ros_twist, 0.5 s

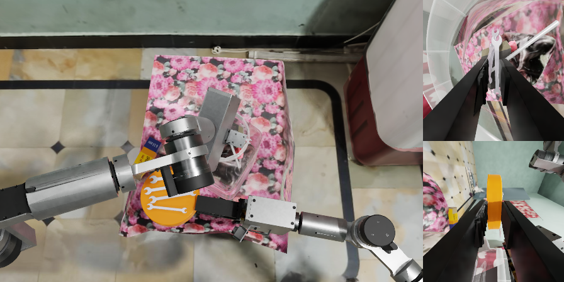R 341 -54 217, 18 98 -2, 1 2 100, 19. L 497 -100 192, 31 -23 -92, -86 34 -37, 14. Camera 240 -89 917, 31 3 -95, 1 -100 -3

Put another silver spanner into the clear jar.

right_twist: {linear: {x: 0.000, y: 0.000, z: 0.000}, angular: {x: 0.00, y: 0.00, z: 0.00}}
right_gripper: {position: 0.000}
left_twist: {linear: {x: -0.004, y: -0.002, z: 0.016}, angular: {x: 0.00, y: 0.00, z: 0.00}}
left_gripper: {position: 0.012}
